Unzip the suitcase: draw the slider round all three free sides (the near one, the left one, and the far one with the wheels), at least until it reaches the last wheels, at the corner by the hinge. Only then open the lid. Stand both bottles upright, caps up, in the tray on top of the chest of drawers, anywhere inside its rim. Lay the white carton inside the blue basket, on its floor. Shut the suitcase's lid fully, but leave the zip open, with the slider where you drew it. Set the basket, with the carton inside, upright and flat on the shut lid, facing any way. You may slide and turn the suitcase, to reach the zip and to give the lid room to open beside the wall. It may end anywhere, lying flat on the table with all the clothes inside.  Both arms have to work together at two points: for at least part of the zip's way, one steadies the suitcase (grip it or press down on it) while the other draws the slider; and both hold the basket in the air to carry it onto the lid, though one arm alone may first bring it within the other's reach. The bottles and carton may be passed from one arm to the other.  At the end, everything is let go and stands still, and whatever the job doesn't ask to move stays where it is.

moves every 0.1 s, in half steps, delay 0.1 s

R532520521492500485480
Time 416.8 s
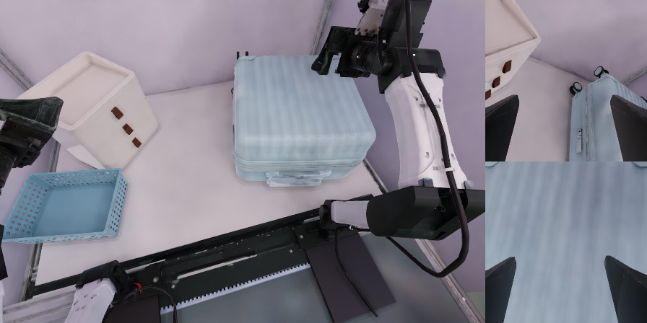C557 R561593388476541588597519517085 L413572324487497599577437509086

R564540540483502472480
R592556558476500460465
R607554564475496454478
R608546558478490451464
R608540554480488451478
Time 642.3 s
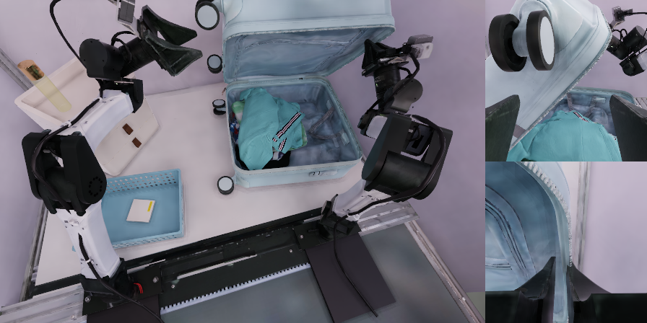C557 R592585404485446583599497515008 L475574385591465524525498403084

R502550509483498508492
R502550509481498507492
R504548509481498507492
R504548509481498507492
R502548509481498507492
R502548509481498507492
R502548509481498507492
R504548509481498507492
R504548509481498507492
R502548509483498508492
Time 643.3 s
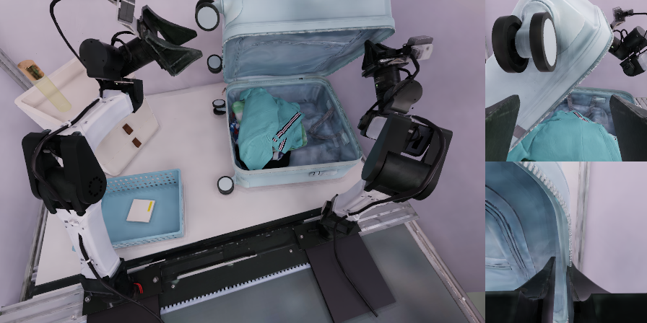C557 R592586403485446583599497515008 L475574385591465524525498403084

R501546511484498506492
R501546511484498506492
R503546511484498506492
R503546511482498505492
R503556503479498507492 L502502492501504502500
R505564495478498506492 L504502486501508504500
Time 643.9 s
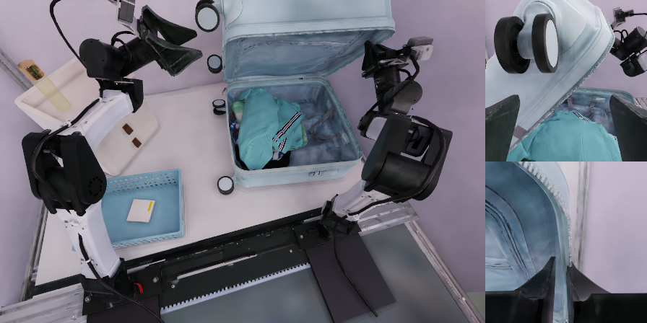C557 R592586403486446583599497515008 L475574385591465524525498403084

R503568490476498506492 L505504483500510506500
R503564497478496506492 L506506485498510506500
R502562501478496506492 L505510489498510506500
R501562502478496506492 L505512491498508506500
R502564501476496506492 L504512493498506506500
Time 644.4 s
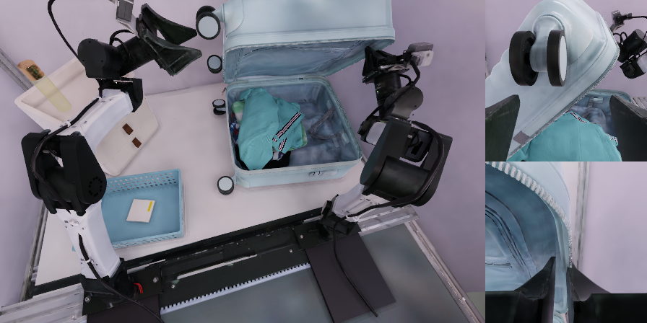C557 R592588400486448584599496515008 L475572383591465522523499403084

R502566499476496506492 L503516497496506505500
R502566499475496508492 L502518499496506505500
R501564502475496508492 L502518499496506505500
R502560507477498508492 L502518499496506505500
R501556511479496509492 L504520499496504505500
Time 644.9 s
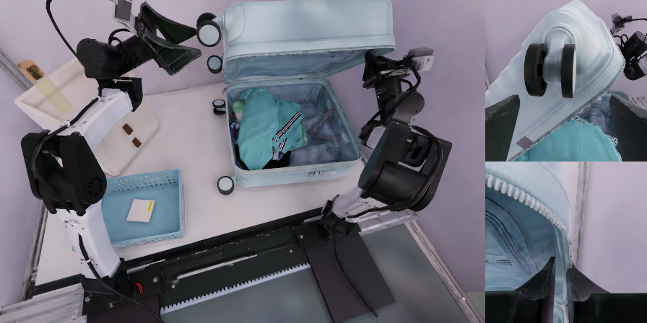C557 R592591397485450585599496515008 L475572383591465521522500402084

R503554513479498509492 L504520501496504505500
R505554512479498509493 L504520501495504505500
R503554513479498509493 L504520501496504505500
R505554514479498509493 L504520501496504505500
R503554513479498509493 L504520501496504505500
R505554514479498509493 L504520501495504505500
R505554514479498509493 L504520501495504505500
R505554514479498509493 L504520501495504505500
R505554514479498509493 L503520503495504505500
R505554514479498509493 L503520503495504505500
R503552513481498509493 L501518502495504505500
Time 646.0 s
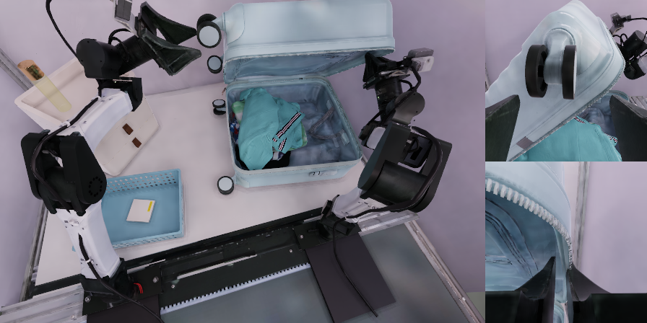C557 R592591397485451586599496515008 L475572382591465520522500402084

R503550513481498509493 L501518502495504505500
R505548514481498507493 L501518502495502503500
R505548514481498507493 L501518502495502503500
R504548516481498507493 L501518502495502503500
R504548516481498509493 L503518503495502503500
R504546516481498509493 L501518502495502503500
R504546516481498509493 L501518502495502503500
R504548516481498509493 L501518502495502503500
R504548516481498509493 L501518502495502503500
R504546516481498507493 L501518502495502503500
R504548516481498509493 L501518502495502503500
R504546516481498507493 L501516504
R504548516481498509493 L501516504
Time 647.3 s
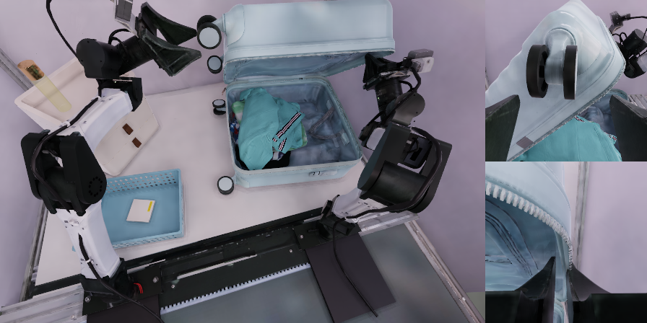C557 R592591396485451586599495515008 L475572382592466520521500402084

R504546516481498509493 L501514504
R504546516481498509493 L501514504
R504546516481498509493 L500512506
R504546516481498509493 L517508515
R504546516481498509493 L535500524
R504546516481498509493 L533500523
R504546516481498509493 L540496528
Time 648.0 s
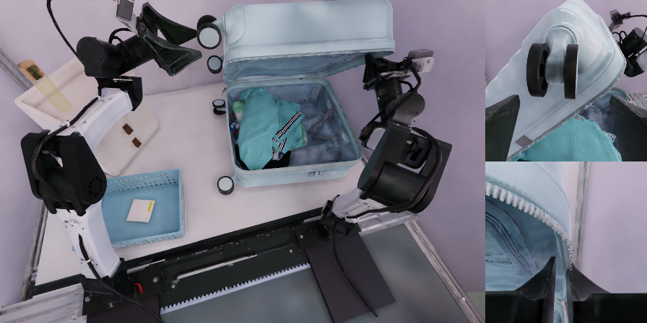C557 R592591396485451586599495515008 L476572382592467519520500402084

R504546516481498509493 L541506534
R504546516481498509493 L539512540494496498500
R504546516481498507493 L526516540493494496500
R504546516483498508493 L522516539493494496500
R504546516481498509493 L521512537495494496500
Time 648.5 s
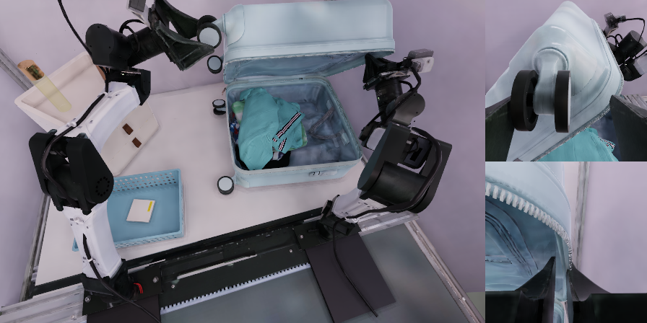C557 R592591396485451586599495515008 L483569382593468516517501402084

R504546516483498510493 L521508537495494496500
R504546516483498510493 L522508535495494496500
R504546516481498509493 L524510533495494496500
R504546516481498509493 L527512532495494496500
R504546516483498510493 L520514532495494496500
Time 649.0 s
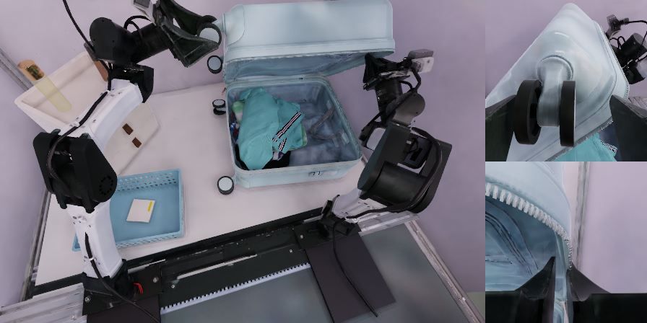C557 R592591396485451586599495515008 L486568383593468517518501402084

R504546516483498510493 L514516533495494496500
R504546516483498510493 L508516531495494496500
R504546516483498510493 L506516531497494497460
R504546516481498509493 L505516528497494497460
R504546516483498510493 L505516528497494497460
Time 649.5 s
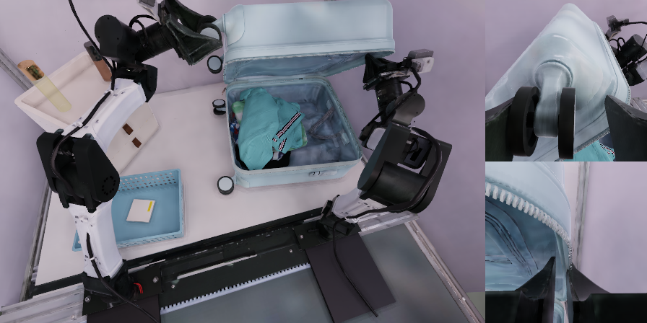C557 R592592396485451586599495515008 L488568384593467518519500402061

R504542518483498508493 L508512515501498498460
R504542518483498508493 L509512513500500500460
R504542518483498508493 L507512512500500500460
R504542518483498508493 L507512514500500500460
R504542518483498508493 L507512514
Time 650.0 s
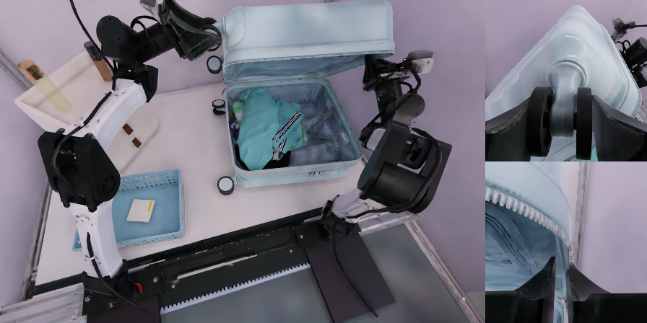C557 R592592396485451586599495515008 L487568385592467519520498402047

R504542518483498508493 L507510512
R504542518483498510493 L509512513
R504542518483498510493 L507512512
R504542518483498510493 L509512513
R504542518483498508493 L507512514
R504542518483498508493 L509512513
R504542518483498510493 L507512512
R504542518483498510493 L507510512
R504542518483498510493 L507512512
R504542518483498508493 L507512512
R504542518483498508493 L507512512
R504542518483498510493 L509512513
R504542518483498510493 L509512513
R504542518483498508493 L507510514
R504542518483498510493 L505510514
R504542518483498510493 L505510514
R504542518483498508493 L505510514
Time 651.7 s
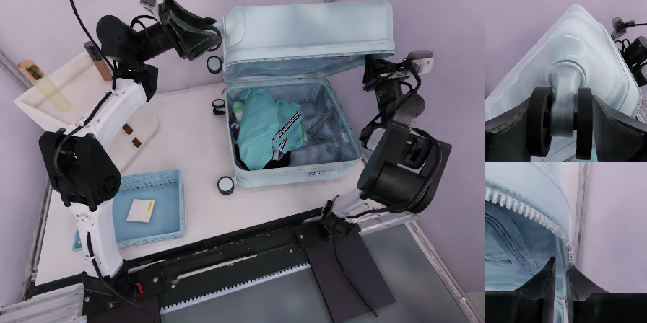C557 R592592396485451586599495515008 L488568385593467519519499402047

R504542518483498508493 L505510514
R504542518483498510493 L505510514
R504542518483498510493 L505510514
R504542518483498510493 L502510515
R504542518483498510493 L502510515
R504542518483498508493 L502510515497496497490
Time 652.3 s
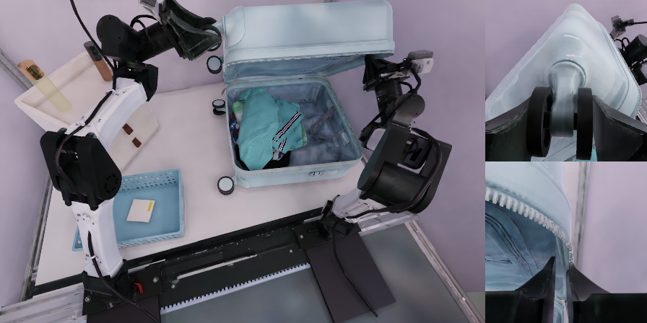C557 R592592396485451586599495515008 L488568385593468517519501402046

R504542518483498508493 L502510515497496497490
R504542518483498510533 L497498520496490493490
R504542518483498510533 L491488526495486486490
R504540518483500508529 L491488526495486486490
R506508510 L491490526495486488490
R504480485504504499500 L493490525495486488490
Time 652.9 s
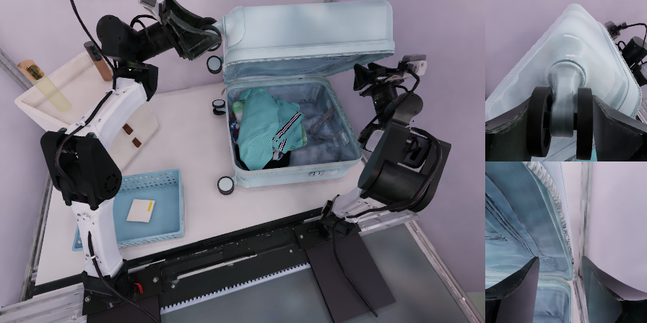C557 R592600398484461591598502518040 L488568385593468517519501402046

R502466463509504498500 L493490525495488488490
R501454444511504497500 L493490525495488488490
R499438434514504495500 L491490525495486488490
R498422415523506492500 L493490525495488488490
R496418401528506489500 L493490525495488488490
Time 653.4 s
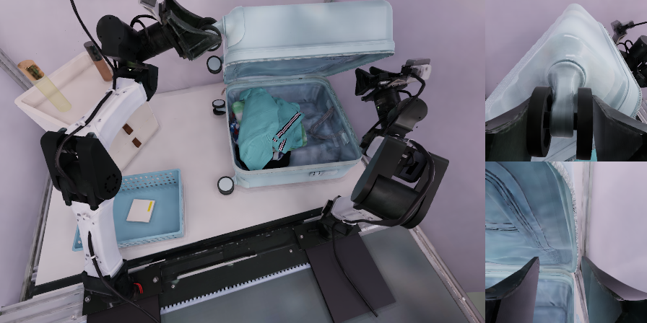C557 R591598391484461591598501518040 L488568385593468517519501402046

R491406394535508487500 L493490525495488488490
R486386392542510484500 L493490525495488488490
R479368395547510480500 L496490524497488489490
R476362396549510478500 L495490526497488489490
R475354425547506480500 L496508493496484493490
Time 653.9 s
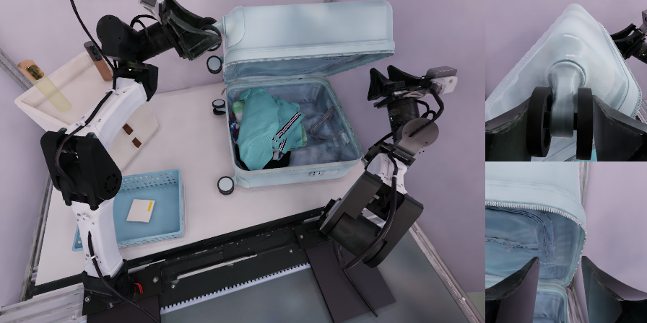C557 R590584372486449585599491511040 L488568385593468517519501402046

R471346453547502480500 L496526462496482499490
R468330487547496480500 L498550437496482505490
R465316507549494480500 L499558429501482511490
R473320522550496485500 L500562432507484514490
R481326526549500488500 L500568432510484517490
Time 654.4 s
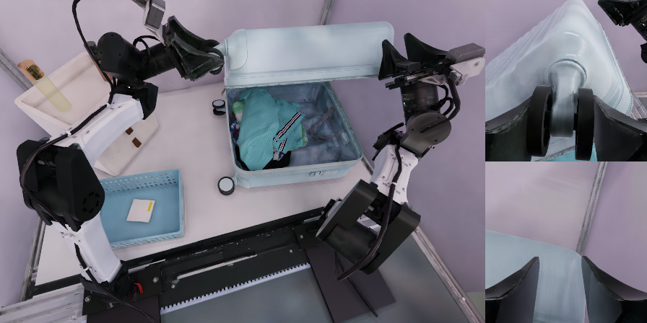C557 R583562368474436572596475513040 L489577374594473519519496402046

R494368513541506495500 L499574434509486519490
R503408497531510500500 L499578434509488521490
R507440481524512502500 L498580439509488521490
R510450480522510504500 L497582441509488521490
R505450481520508503500 L497586443509490521490
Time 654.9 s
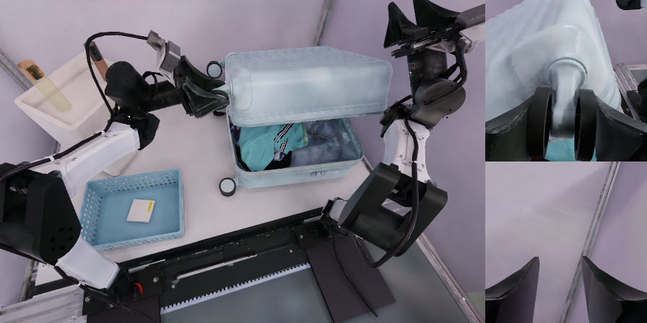C557 R582549374469430565595470512040 L492593358597485518518499402046

R505452481519508505500 L498590446509492521490
R505452481519508505500 L495592451507492521490
R505452481519506505500 L494596453505492520490
R503452480519506505500 L492588461504492518490
R503452480520506503500 L490580468504492516490
